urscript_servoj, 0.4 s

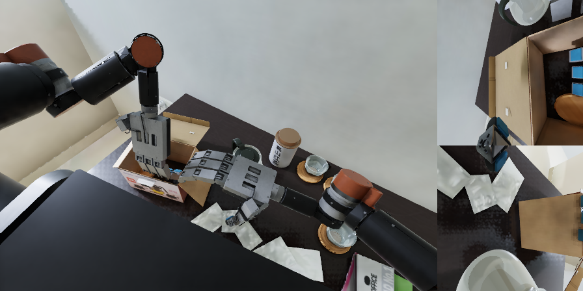R joints -42 106 18 -40 -20 -42 60, 348 124 92, -8 23 -97, -53 -84 -15, 142, tips -101 -34 149, -169 -206 122, -140 -226 118, -108 -241 119. L joints -152 -65 -41 80 -83 -125 -54, 461 386 155, 85 4 -53, -41 -58 -70, 139, tips -105 38 147, -154 200 130, -124 218 129, -92 230 129. Torso joints 505. Base. Head 24 52. Camera 124 25 682, 56 26 -79, 41 -91 0
servoj([-0.7323, 1.8537, 0.3227, -0.6935, -0.3566, -0.7363, 1.0535]) # right
rq_move(0) # right
set_thumb([-0.101, -0.034, 0.149]) # right
set_index([-0.169, -0.206, 0.122]) # right
set_middle([-0.140, -0.226, 0.118]) # right
set_ring([-0.108, -0.241, 0.119]) # right
servoj([-2.6528, -1.1296, -0.7164, 1.4038, -1.4531, -2.1871, -0.9363]) # left
rq_move(10) # left
set_thumb([-0.105, 0.038, 0.147]) # left
set_index([-0.154, 0.200, 0.130]) # left
set_middle([-0.124, 0.218, 0.129]) # left
set_ring([-0.092, 0.230, 0.129]) # left
set_torso([0.505])
set_base([0.000, 0.000, 0.0000])
set_head([0.4177, 0.9058])

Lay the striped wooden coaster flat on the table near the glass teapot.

set_index([-0.168, -0.206, 0.122]) # right
set_middle([-0.136, -0.220, 0.123]) # right
servoj([-2.6640, -1.1201, -0.7203, 1.4178, -1.4651, -2.2026, -0.9589]) # left
rq_move(5) # left
set_thumb([-0.105, 0.038, 0.146]) # left
set_middle([-0.124, 0.217, 0.129]) # left
set_base([0.000, 0.000, 0.0004])
set_head([0.4157, 0.9067])
